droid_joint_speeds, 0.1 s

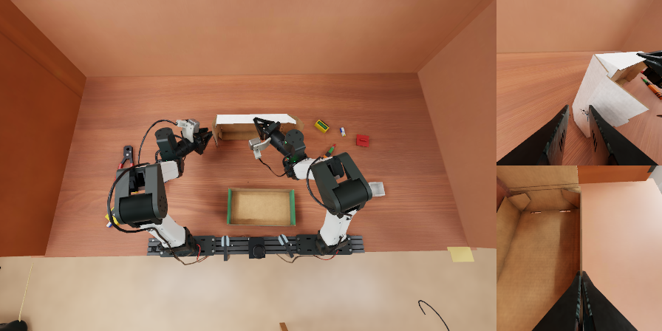R joints 22 115 44 67 -22 -88, 442 -8 145, 73 69 -5, 8 -1 100, 2. L joints 7 107 40 39 48 6, 427 181 87, 68 -66 -32, -60 -76 26, 27. Camera 39 25 878, 30 0 -95, -1 -100 0

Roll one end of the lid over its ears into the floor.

[0.00, -0.03, 0.01, -0.08, -0.01, 0.02, 1.00, -0.43, -0.10, -0.18, 0.28, -0.65, -0.26, 0.62]
